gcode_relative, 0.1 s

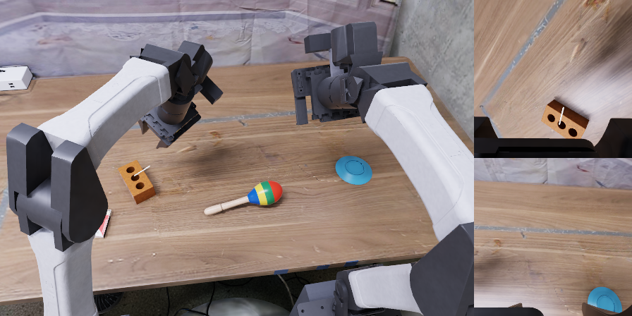R 335 -244 223, 74 1 -68, 3 -100 2, 74. L 383 105 162, 44 23 -87, -63 -61 -48, 41. Camera -128 2 699, 62 -11 -78, -16 -99 1

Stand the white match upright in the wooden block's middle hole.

T2 G91 G1 X1.6 Y2.0 Z-16.4 A1.7 B1.5 C-1.1 S42.4
